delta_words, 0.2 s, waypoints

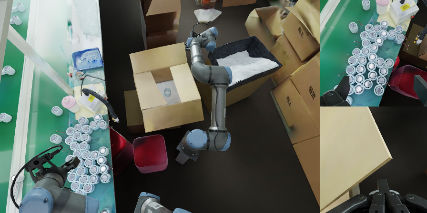R 204 1369 1128, -74 67 0, 4 5 100, 0. L -395 810 73, -27 87 41, 83 0 56, 87. Camera 1359, 0 92 38, 100 0 0

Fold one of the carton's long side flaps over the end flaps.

R left 17 up 22 near 17 tipaway 0 close 1 L right 0 tipaway 0 open 1
